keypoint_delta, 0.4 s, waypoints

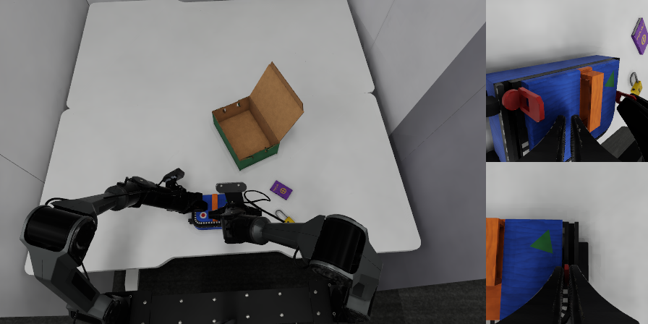R -28 874 276, -2 88 47, 100 0 4, 3. L -125 880 283, 69 73 5, 73 -69 1, 3. Camera 939, 0 90 44, 100 1 0

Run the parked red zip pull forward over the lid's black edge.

R500507458508504495499503495 L496517494487513495492506494
